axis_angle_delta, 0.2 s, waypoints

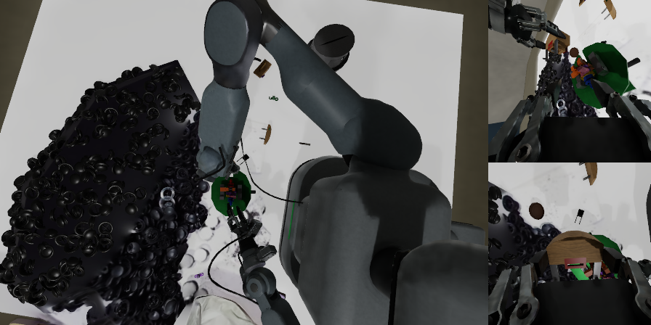R 336 -186 233, -2 -9 -100, -93 38 -2, 84. L 278 -17 241, 45 -73 -51, -63 15 -77, 56. Camera 246 -89 1187, 2 -12 -99, -99 -16 0

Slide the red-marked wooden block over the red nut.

right position: -0.8 -1.7 -2.0; rotation: 0.20 0.04 0.98 8.8; gripper: 4.3
left position: -0.2 -0.4 -0.9; rotation: 0.38 0.92 -0.03 1.5; gripper: 5.6
